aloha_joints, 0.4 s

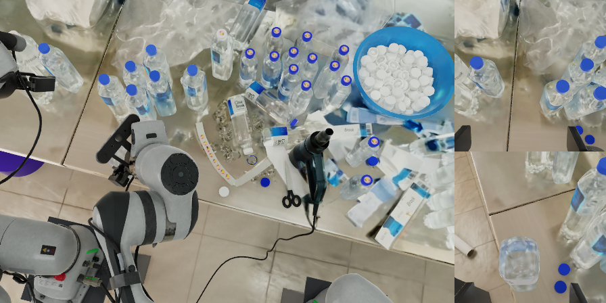R joints -33 -71 83 -122 96 119 -51, 257 236 254, 23 53 -82, 92 -39 0, 89. L joints 4 -63 8 -159 3 123 7, 349 442 397, 48 -2 -87, 0 -100 2, 90. Camera 47 -59 1217, 27 6 -96, 22 -98 0
[0.062, -1.107, 0.136, -2.772, 0.047, 2.154, 0.125, 1.00, -0.577, -1.239, 1.457, -2.132, 1.684, 2.074, -0.889, 0.99]

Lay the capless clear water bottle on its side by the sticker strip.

[0.062, -1.107, 0.136, -2.772, 0.047, 2.154, 0.125, 1.00, -0.597, -1.248, 1.488, -2.108, 1.733, 2.082, -0.924, 1.00]
